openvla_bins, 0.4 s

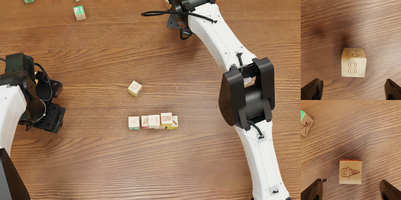R 115 -230 962, 15 -10 98, 95 30 -12, 62. L -273 58 856, 0 32 95, 97 22 -8, 62. Camera 890, 0 -33 -94

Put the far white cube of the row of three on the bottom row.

129 127 142 128 129 130 161 128 130 142 127 128 130 163
